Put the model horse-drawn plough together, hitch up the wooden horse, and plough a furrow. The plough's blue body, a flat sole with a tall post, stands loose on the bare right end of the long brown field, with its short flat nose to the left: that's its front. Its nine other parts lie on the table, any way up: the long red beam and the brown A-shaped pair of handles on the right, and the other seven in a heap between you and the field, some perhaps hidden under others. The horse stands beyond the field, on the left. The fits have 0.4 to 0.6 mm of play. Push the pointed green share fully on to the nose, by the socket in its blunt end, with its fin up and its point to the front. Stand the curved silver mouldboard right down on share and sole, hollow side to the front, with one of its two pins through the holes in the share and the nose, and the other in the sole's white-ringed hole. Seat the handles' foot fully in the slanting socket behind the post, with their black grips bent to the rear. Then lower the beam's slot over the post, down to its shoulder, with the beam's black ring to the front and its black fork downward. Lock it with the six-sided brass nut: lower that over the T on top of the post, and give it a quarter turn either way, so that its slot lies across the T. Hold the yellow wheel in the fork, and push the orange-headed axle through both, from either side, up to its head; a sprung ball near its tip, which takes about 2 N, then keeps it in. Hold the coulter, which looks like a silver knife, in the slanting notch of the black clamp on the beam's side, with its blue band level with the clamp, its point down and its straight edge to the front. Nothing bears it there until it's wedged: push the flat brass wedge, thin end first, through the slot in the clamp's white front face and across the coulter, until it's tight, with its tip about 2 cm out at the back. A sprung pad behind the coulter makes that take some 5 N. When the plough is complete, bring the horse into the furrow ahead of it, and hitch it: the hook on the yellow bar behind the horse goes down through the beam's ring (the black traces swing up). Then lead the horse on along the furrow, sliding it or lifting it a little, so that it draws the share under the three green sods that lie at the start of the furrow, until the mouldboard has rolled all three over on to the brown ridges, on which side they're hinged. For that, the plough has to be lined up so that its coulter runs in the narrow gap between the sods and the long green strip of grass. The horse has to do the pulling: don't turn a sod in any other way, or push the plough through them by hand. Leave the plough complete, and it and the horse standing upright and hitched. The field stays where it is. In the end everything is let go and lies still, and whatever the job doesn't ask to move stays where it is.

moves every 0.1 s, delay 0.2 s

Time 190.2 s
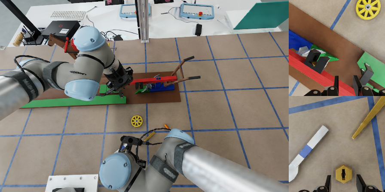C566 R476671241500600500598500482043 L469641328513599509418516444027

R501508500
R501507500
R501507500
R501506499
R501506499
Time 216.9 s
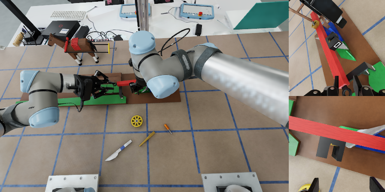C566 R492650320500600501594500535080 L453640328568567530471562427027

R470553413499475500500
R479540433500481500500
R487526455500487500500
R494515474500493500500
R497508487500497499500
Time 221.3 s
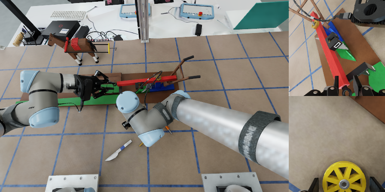C566 R480679290500600500578500563080 L453640328568567529471562427027

R500500500499500500460
hold
R500499501500500500460
R500499500500500500460
R500500500501500500460
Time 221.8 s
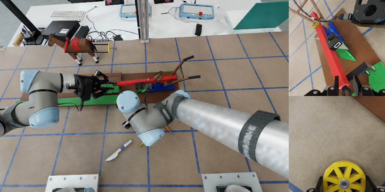C566 R480679289500600499578500563066 L453640328568567529471562427027

R500500500501500500460
hold
hold
hold
hold
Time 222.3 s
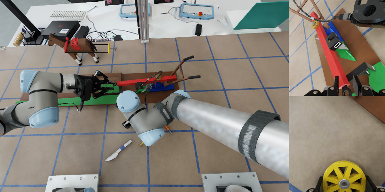C566 R480679290500600500578500563066 L453640328568567529471562427027

R500483499
R500466500
R503453502499498508490
R505446505499496515490
R507449507499494522490
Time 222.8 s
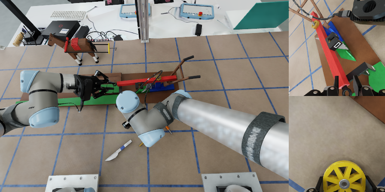C566 R480676289500600500578500563066 L453640328568567529471562427027

R510455507499493527490
R511460509500493530490
R512463509500492531490
R512464509500492532490
R512465509500492532490
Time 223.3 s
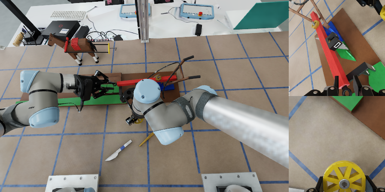C566 R482662291478598498572517567066 L453640328568567529471562427027

R512465509500492532490
R512465510500492532490
R513464510500492532490
R513464510500493532490
R513464510500493532490
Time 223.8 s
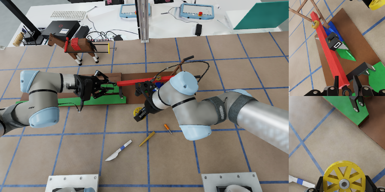C566 R486652293448585494557539572066 L453640328568567529471562427027

R513464510500493533490
R510472508500495525490
R507480506500496517490
R505488505500498510490
R503493503500499505490
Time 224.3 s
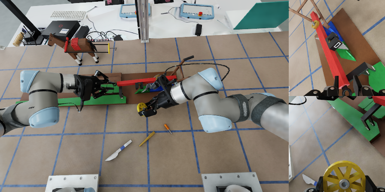C566 R489642296425565489536555576066 L453640328568567529471562427027

R502496503
R501497502
R501498502
hold
hold
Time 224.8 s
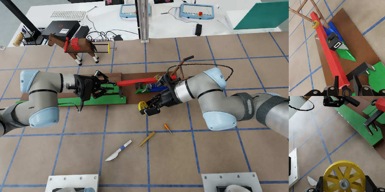C566 R490640296421560488531557576066 L453640328568567530471562427027

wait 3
R502502499500501496490
R507503498501502486490
R514502499502504478490
R516500500502505476490
R513499501502504480490
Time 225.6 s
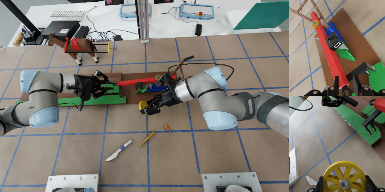C566 R491640296423563489534555576066 L453640328568567529471562427027

R509499501502503487490
R505499500501502493490
R502500500501501497490
hold
hold
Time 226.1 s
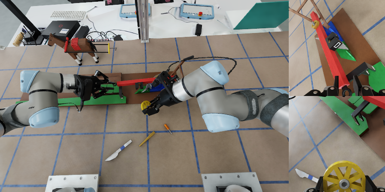C566 R495640297435576493546547575066 L453640328568567529471562427027

L508497494504504501500
L529490480512513505500
L556480458523526509500
L580472435534538513500
L593467417542545515500
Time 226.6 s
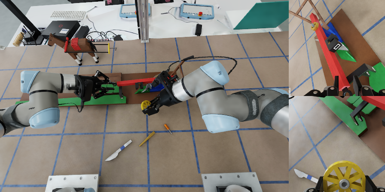C566 R495640297436577493547546576066 L455639327569567529467564430027

L574474431535537512500
L567476430534535511500
L551482443527528508500
L535488459519520506500
L522493473512512503500
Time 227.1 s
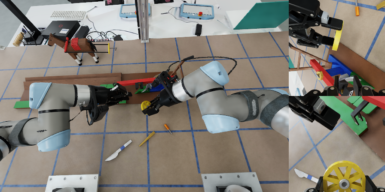C566 R495640297436576493547546576066 L478631307571566526439575475027

L512496485506507502500
L506498492503503501500
L503499496
L502500497
hold
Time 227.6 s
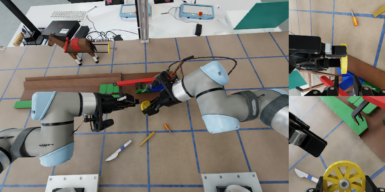C566 R494640296436576493547546576066 L485629299572565525434575493027

hold
hold
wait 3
L502503502500500500494
L505505503500500500494
L507507504500500500494
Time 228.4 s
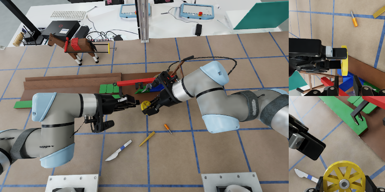C566 R495640297436576493547546576066 L486629298571565525434575494027

L509508504
L509508504
L509508504
L508507503
L507506503
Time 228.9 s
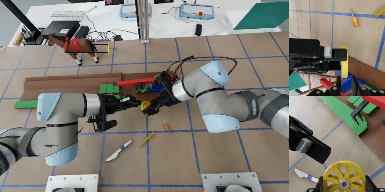C566 R495640297436576493547546576066 L487631299571565525434575493021

L506505503
L506504503
L505504503
L505504503
L505504502
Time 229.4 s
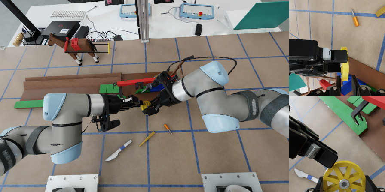C566 R495640297436576493547546576066 L489633300571565525434575493021

L504503502
L504503502
L504503502
L504503502
L504503502
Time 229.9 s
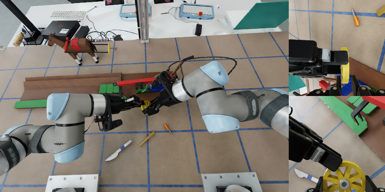C566 R495640297436576493547546576066 L491634300571565525434575493021

L503502502
L503502502
L503502502
L503502502
L503502502
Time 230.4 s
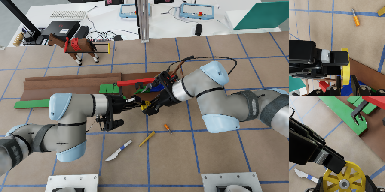C566 R495640297436576493547546576066 L492635300571565525434575493021

L503502502
L503502502
L502502502
L502501502
hold
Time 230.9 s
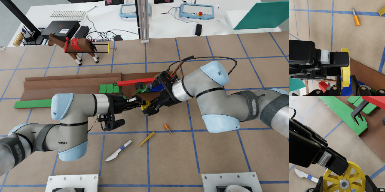C566 R495640297436576493547546576066 L493636301571565525434575493021

hold
L500500501501501500479
L500500501501501500479
L500500500501501500479
hold
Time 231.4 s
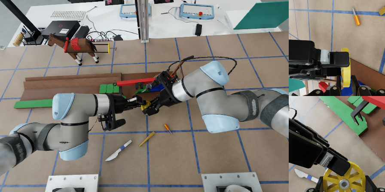C566 R495640297436576493547546576066 L493636301571565525434575494021

L500499500500500500489
L500500500500500500489
L500500500500499500489
hold
hold
hold
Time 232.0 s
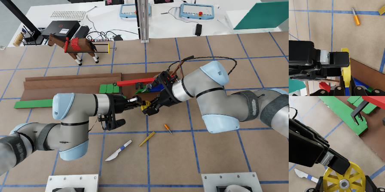C566 R495640297436576493547546576066 L493636301572565525434575495011

hold
hold
hold
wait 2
R500500499499500499514
R500500499499500499514
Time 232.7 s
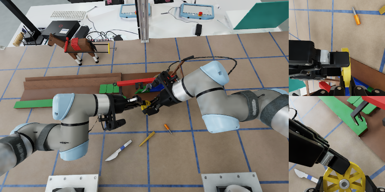C566 R495640297436576493547546576066 L493636301571565526434575494011

R501500499499500499514
R500500499500500500514
R500500499500500500514
hold
hold
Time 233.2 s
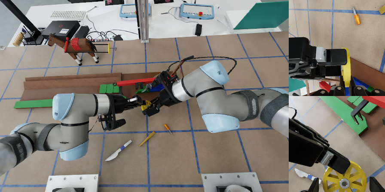C566 R495640297436577493547546575080 L493636301571565526434575494011

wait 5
R509490501
R517480502
R517481502
R513484503
R508490502
R504494502
R502497502
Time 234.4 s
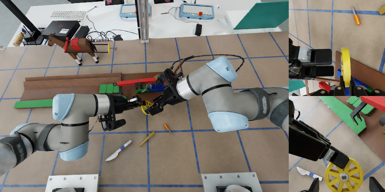C566 R498636297436577493547546575080 L493636301571565526434575494011

R501498502
hold
hold
hold
L498500502498500500490
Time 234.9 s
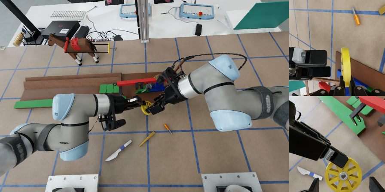C566 R499635297436577493547546575080 L493636301571565526434575494011

L492501507495497499490
L483502514489492499490
L472503523483486498490
L460503530476481498490
L448503535470475497490
L438502537464471496490
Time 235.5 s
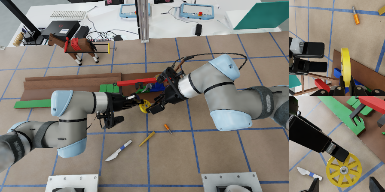C566 R499635297436577493547546575080 L490637304571567524435574485011

L429500536460467495490
L423497533457464494490
L419494529455462493490
L418490523454461492490
L419485517454461492490
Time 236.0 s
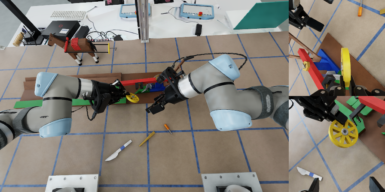C566 R499635297436577493547546575080 L472637314567572519450563441011

L422482511456463492490
L428479505458465492490
L435478501462468492490
L444479498467472492490
L455481496473477493490
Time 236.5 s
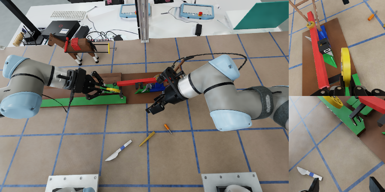C566 R499635297436577493547546575080 L448633319567573511485528405011

L467485496480483495490
L479490497487489497490
L487494498493494498490
L493497500497497499490
L496498500
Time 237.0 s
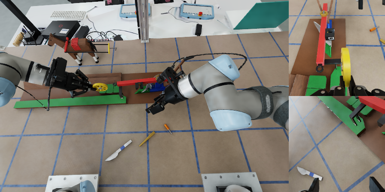C566 R499635297436577493547546575080 L436628318570571507507502400011

L498499501
L498499501
hold
L500508503
L502530508
L507559513
L513588514
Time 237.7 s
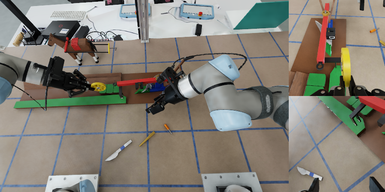C566 R499635297436577493547546575080 L435628318570571507509501400011

L520605511
L523606505
L521589500
L516562497
L511538496
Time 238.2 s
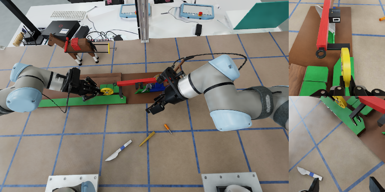C566 R499635297436577493547546575080 L437649323570571507510501400011

L507520496
L505511497
L503505498
L502501499
hold
